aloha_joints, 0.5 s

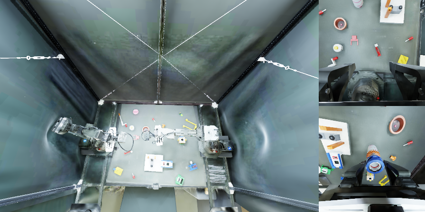R joints -5 20 -9 -3 76 -8, 43 -10 156, 4 3 -100, 99 9 5, 54. L joints -14 -39 23 4 89 -15, -29 276 302, -1 -28 -96, -100 0 1, 63. Camera -196 16 1252, 43 -2 -90, 1 -100 3
[-0.248, -0.679, 0.402, 0.072, 1.554, -0.257, 0.99, -0.085, 0.344, -0.165, -0.049, 1.333, -0.138, 0.84]

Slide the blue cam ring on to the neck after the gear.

[-0.245, -0.653, 0.410, 0.080, 1.557, -0.261, 1.00, -0.084, 0.360, -0.134, -0.052, 1.289, -0.135, 0.66]
